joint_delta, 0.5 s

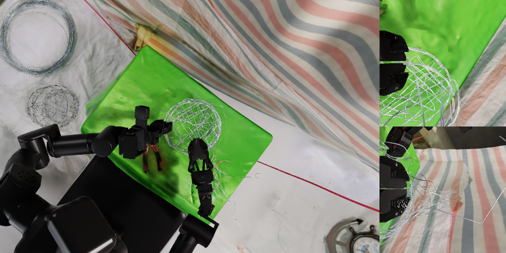R joints 17 -13 2 -113 -9 6 38, 436 -91 170, 70 71 -12, 71 -70 -4, 1. L joints -12 29 -42 -116 92 11 70, 421 53 81, 54 -15 -83, 35 -86 38, 4. Camera 420 -76 1493, 4 3 -100, 60 -80 0

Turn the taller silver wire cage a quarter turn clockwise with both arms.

R612557627418588473183499 L352588503615619741314496
